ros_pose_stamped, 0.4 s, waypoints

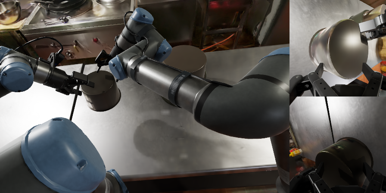R 546 260 260, -16 60 -78, -6 -80 -60, 88. L 464 326 264, 24 -58 -78, -3 -81 59, 88. Camera -18 -7 827, 61 12 -78, 7 -99 -10
right_pose: {position: {x: 0.5455, y: 0.2599, z: 0.2601}, orientation: {x: -0.944, y: 0.000, z: 0.087, w: 0.319}}
right_gripper: {position: 0.0876}
left_pose: {position: {x: 0.4637, y: 0.3264, z: 0.2644}, orientation: {x: 0.944, y: 0.023, z: 0.117, w: 0.309}}
left_gripper: {position: 0.0876}

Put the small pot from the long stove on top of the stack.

right_pose: {position: {x: 0.5463, y: 0.2552, z: 0.2711}, orientation: {x: -0.942, y: -0.003, z: 0.087, w: 0.325}}
left_pose: {position: {x: 0.4697, y: 0.3159, z: 0.2718}, orientation: {x: 0.942, y: 0.022, z: 0.120, w: 0.312}}
